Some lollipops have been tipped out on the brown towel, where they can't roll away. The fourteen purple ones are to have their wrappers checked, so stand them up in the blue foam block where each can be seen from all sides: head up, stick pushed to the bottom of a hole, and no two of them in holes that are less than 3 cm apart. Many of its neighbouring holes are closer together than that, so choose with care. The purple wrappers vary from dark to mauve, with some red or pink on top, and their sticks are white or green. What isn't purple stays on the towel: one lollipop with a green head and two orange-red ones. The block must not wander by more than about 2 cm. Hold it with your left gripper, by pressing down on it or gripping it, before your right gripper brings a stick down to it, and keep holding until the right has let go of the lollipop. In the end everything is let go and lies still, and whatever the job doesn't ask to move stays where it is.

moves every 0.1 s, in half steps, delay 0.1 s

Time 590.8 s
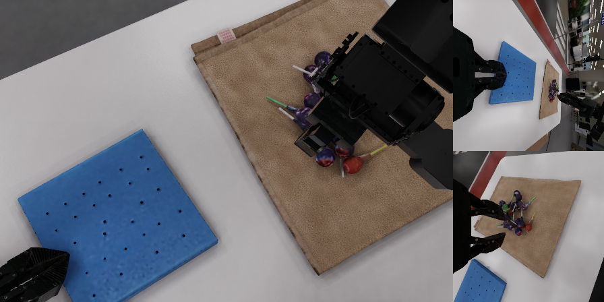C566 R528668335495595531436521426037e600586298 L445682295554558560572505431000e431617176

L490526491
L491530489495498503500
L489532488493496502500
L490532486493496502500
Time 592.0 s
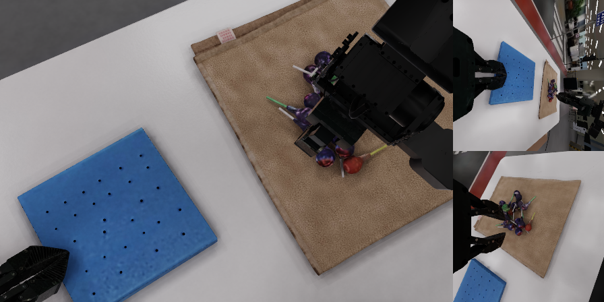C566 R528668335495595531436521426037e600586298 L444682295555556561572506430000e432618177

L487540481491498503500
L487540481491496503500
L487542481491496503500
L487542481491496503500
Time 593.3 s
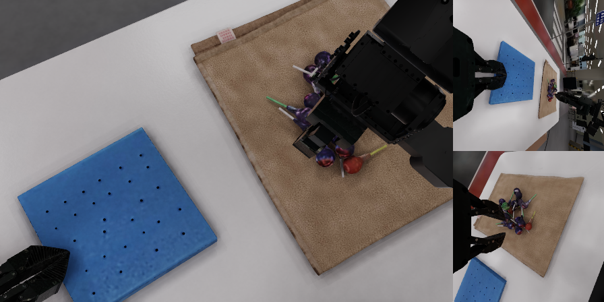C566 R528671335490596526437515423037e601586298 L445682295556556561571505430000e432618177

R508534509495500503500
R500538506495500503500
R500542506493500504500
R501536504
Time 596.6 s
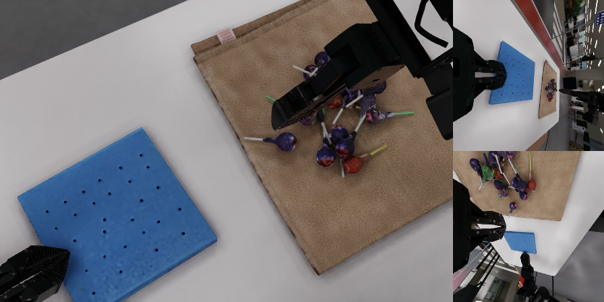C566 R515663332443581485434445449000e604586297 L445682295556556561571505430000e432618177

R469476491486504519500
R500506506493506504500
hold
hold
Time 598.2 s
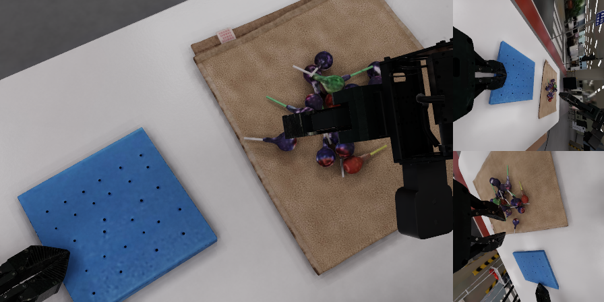C566 R522663331469588537405474482034e621593285 L445682295556556561571505430000e432618177

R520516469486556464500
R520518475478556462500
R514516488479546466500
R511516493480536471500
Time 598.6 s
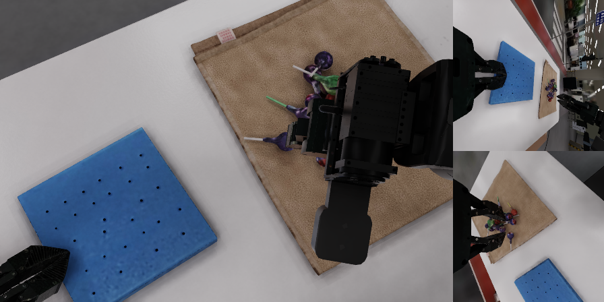C566 R527667326508595530402501522034e607602287 L445682295556556561571505430000e432618177

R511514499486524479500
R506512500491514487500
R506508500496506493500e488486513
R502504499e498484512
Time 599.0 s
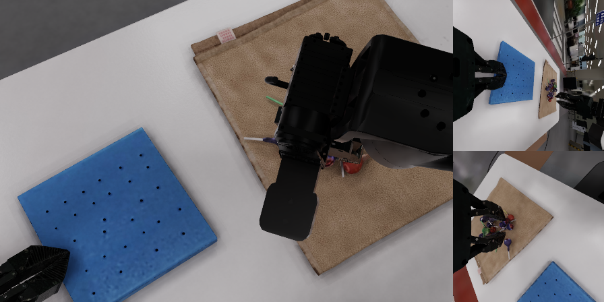C566 R528669325521596520407514533034e598604289 L445682295556556561571505430000e432618177

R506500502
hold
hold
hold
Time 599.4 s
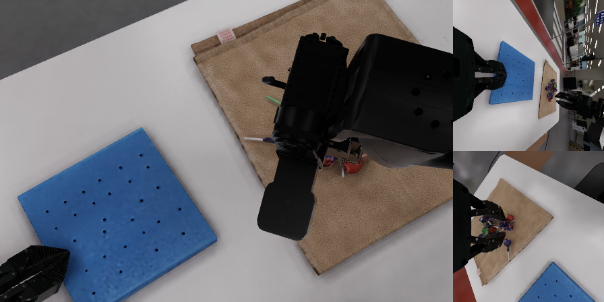C566 R529669325522595521407514533034e600602290 L445682295556556561571505430000e432618177

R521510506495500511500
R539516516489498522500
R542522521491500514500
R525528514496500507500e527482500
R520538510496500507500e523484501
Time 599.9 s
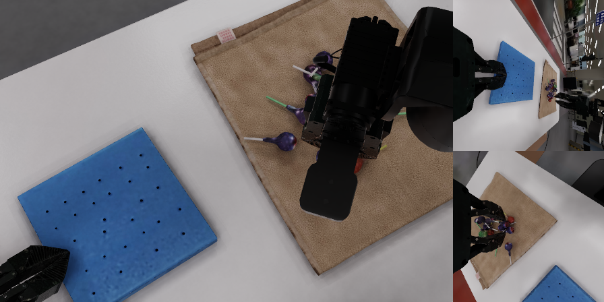C566 R534674328510598515405505531035e608600288 L445682295556556561571505430000e432618177

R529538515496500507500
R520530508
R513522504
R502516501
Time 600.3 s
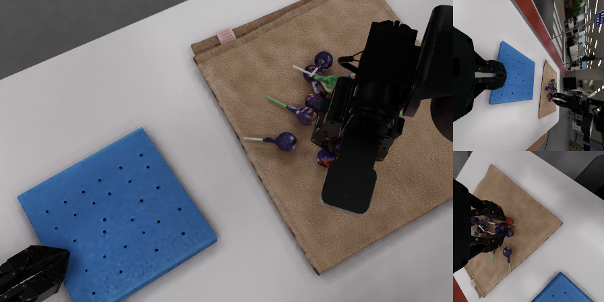C566 R537679330506599514405502531035e611598288 L445682295556556561571505430000e432618177

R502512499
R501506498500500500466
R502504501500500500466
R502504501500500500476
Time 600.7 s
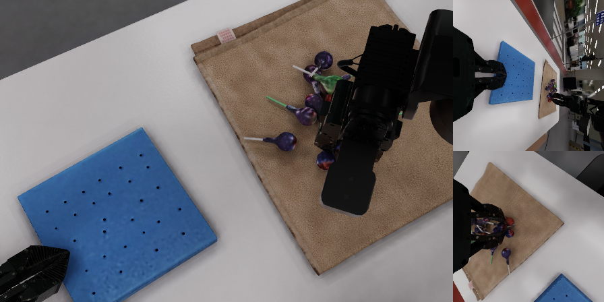C566 R537681330506599514405502531025e610599288 L445682295556556561571505430000e432618177

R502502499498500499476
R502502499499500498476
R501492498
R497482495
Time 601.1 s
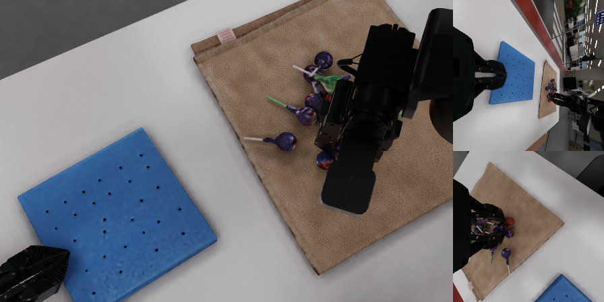C566 R538680330507599513405503531025e610598288 L445682295556556561571505430000e432618177

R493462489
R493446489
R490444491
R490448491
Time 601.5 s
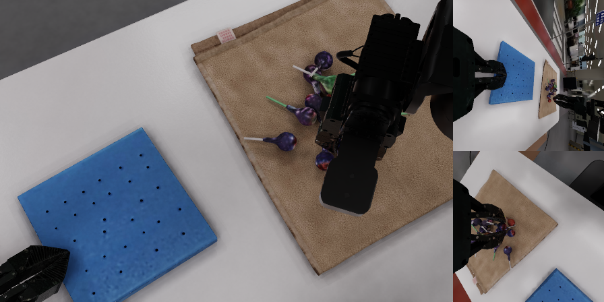C566 R536672328507599513405503531025e611596289 L445682295556556561571505430000e432618177

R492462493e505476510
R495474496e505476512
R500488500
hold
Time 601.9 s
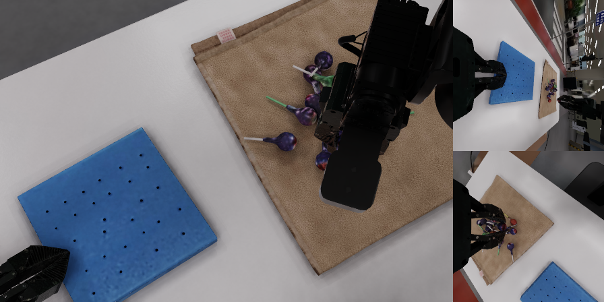C566 R535666327507599513405502531025e612593291 L445682296556556561571505430000e432618177

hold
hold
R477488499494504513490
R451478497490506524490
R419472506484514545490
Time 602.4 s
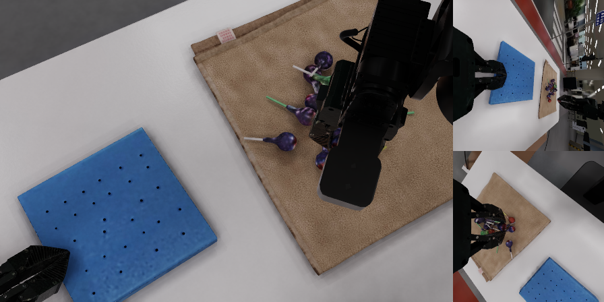C566 R530664326498600509406495533025e612594290 L445682296556556561571505430000e432618177

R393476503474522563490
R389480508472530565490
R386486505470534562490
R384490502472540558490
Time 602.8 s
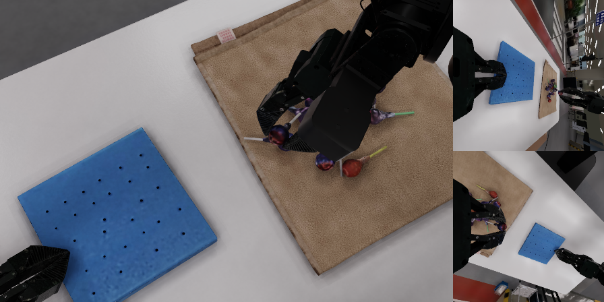C566 R505659326452588495425462554025e611599287 L445682296556556561571505430000e432618177

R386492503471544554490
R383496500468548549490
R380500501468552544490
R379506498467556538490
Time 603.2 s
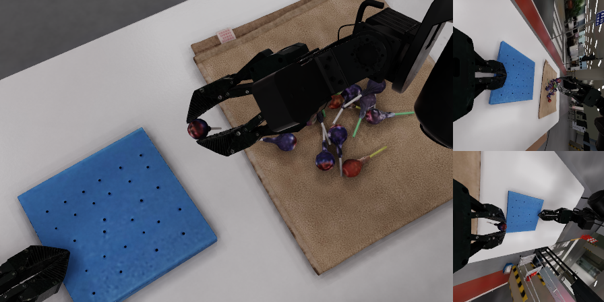C566 R479656327422563502466456583025e602611280 L445682296556556561571505430000e432618177

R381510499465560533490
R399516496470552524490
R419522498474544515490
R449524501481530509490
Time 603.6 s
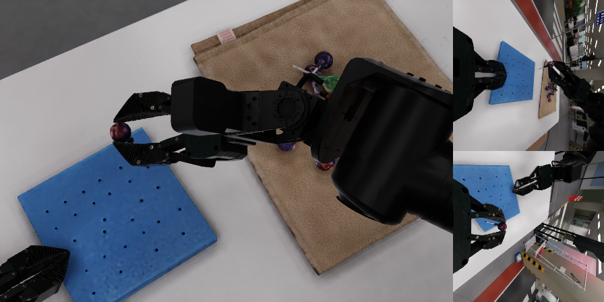C566 R458659328417550523509472596025e587623271 L445682296556556561571505430000e432618177

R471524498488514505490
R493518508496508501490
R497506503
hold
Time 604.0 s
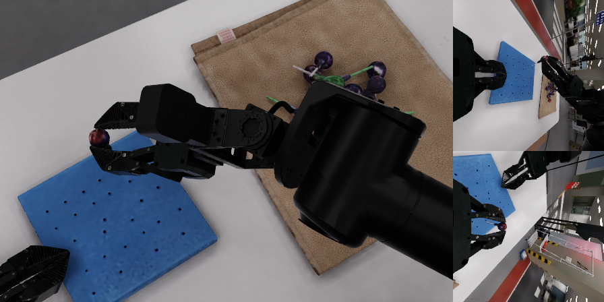C566 R454662327417550525516478596025e580626267 L445682296556556561571505430000e432618177

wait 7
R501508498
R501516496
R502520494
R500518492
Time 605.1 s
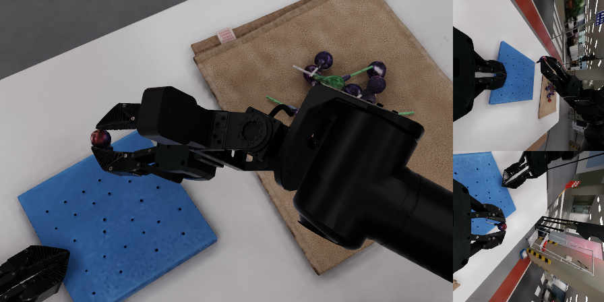C566 R455664328417550526517478596025e581626266 L445682296556556561571505430000e432618177

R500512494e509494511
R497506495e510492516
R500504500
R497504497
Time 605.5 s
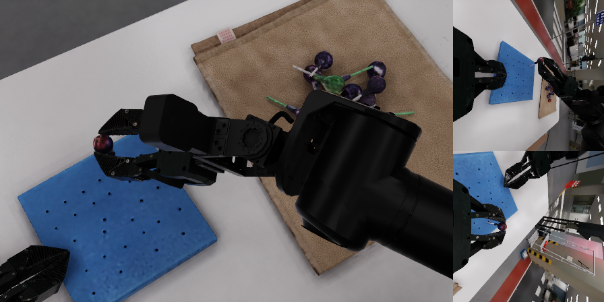C566 R454666327417550526517478596025e581626267 L445682296556556561571505430000e432618177

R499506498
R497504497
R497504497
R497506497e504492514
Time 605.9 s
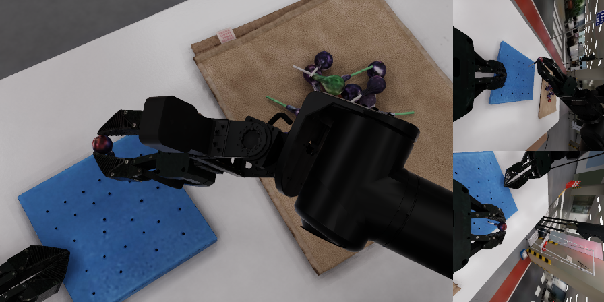C566 R454667327417550526517478596025e581625268 L445682296556556561571505430000e432618177

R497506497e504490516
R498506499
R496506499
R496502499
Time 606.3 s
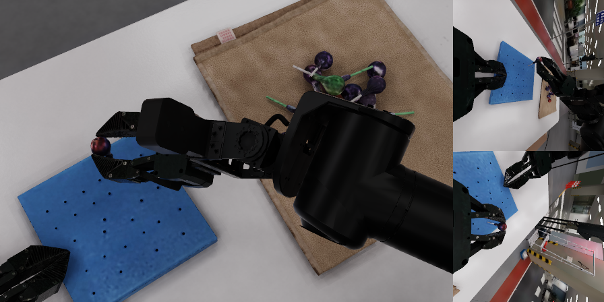C566 R454668327417550526517478596025e582625269 L445682296556556561571505430000e432618177

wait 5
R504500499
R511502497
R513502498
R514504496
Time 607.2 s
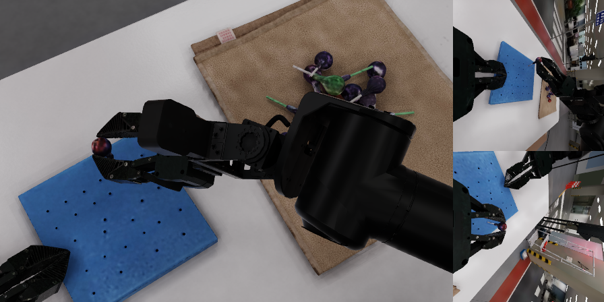C566 R454668327417550526516477596025e583625269 L445682296556556561571505430000e432618177

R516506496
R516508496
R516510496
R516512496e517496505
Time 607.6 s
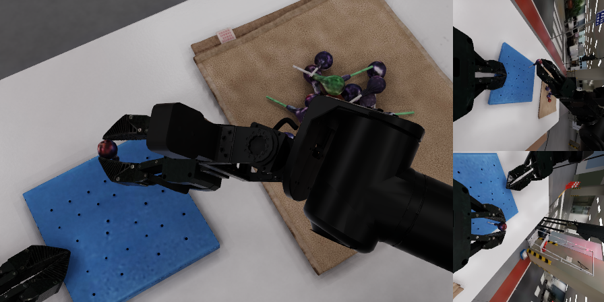C566 R456668326417549526516477596025e585625269 L445682296556556561571505430000e432618177

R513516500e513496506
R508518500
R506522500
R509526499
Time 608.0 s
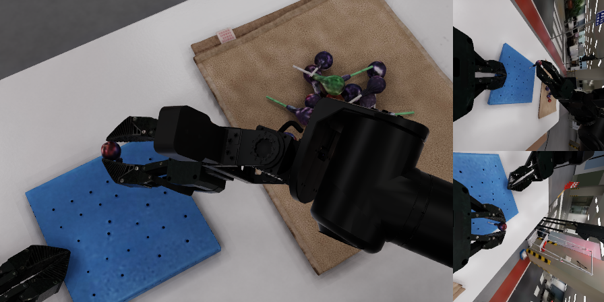C566 R457669326416548526516477596025e586624269 L445682296556556561571505430000e432618177

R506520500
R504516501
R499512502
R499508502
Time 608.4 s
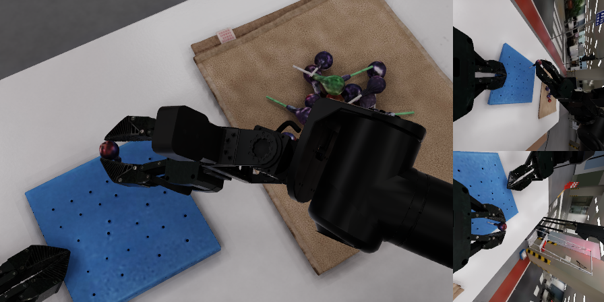C566 R456669326416548526516477596025e585624269 L445682296556556561571506430000e432618177

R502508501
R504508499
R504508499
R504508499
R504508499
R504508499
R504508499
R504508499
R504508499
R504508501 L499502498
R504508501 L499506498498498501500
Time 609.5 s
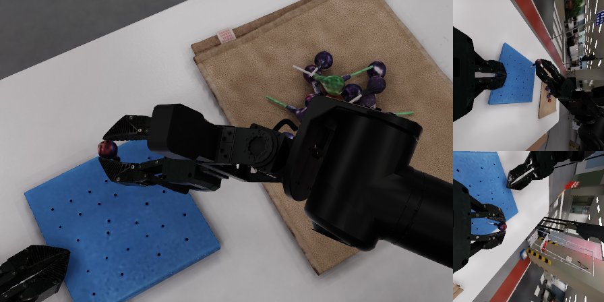C566 R456669326417549526516477596025e584624270 L445682296556556561571506430000e432618177

R504508499 L497508497493496502500
R504508499 L495512494491496503500
R504508501 L494518494491496503500
R504508501 L494522492490496505500
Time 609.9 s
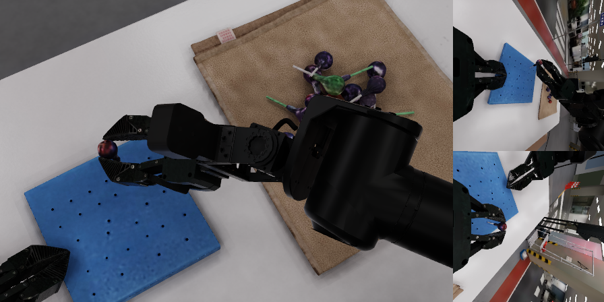C566 R456669326417549526516477596025e584624270 L445682296555558560572503431000e432618177

R504508499 L492524491490496505500
R504508499 L492528491488496507500
R504508499 L491530489488494507500
R504508499 L491530487490496505500
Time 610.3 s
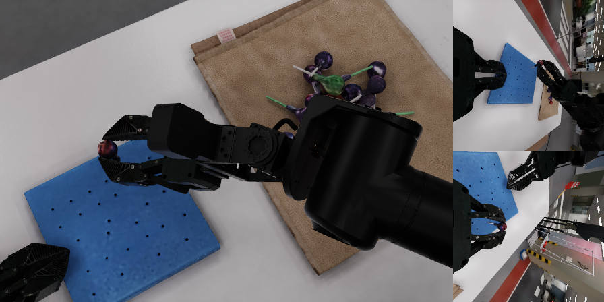C566 R456669326417549525516477596025e584624270 L444682296553562558573502432000e431617177

R504508501 L491530487493496504500
R504508499 L491532487493496504500
R504508499 L490532486493496504500
R504508499 L490532486493496504500
R504508499 L490532486493496504500
R504508501 L490532484493496504500
R504508499 L490532484493496504500
R504508499 L490532486493496504500
R504508501 L490534484493496504500
R504508499 L490534484493496504500
R504508499 L490534484493496504500
R504508499 L490534484493496504500
R504508499 L490534484493496504500
R504508499 L490534484493496504500
R504508499 L490534484493496504500
R504508499 L490534484493496504500
R504508499 L490534484493496504500
R504508499 L490534484493496504500
R504508499 L490534484493496504500
R504508499 L490534484493496504500
R504508499 L490534484493496504500
R504508499 L490534486493496504500
R504508499 L490532486493496504500
R504508499 L490532486493496504500
R504508499 L491532487493496504500
R504508499 L491530487493496504500
R504508499 L491530487493498504500
